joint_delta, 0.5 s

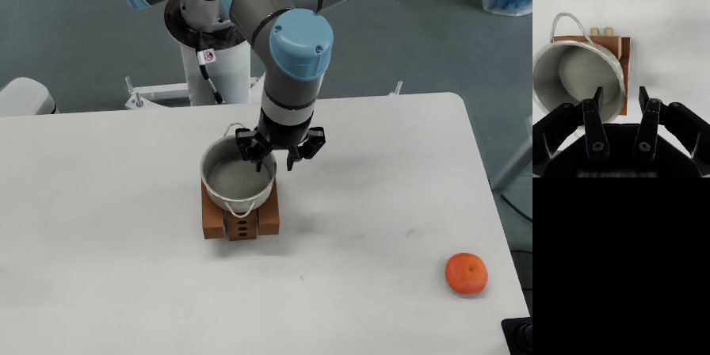R joints 145 -98 -104 -70 86 -153, 420 333 173, 4 -8 -100, -47 88 -9, 50. Camera 842 485 973, -43 -17 -88, -40 92 2

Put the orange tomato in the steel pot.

R500508519472500500537
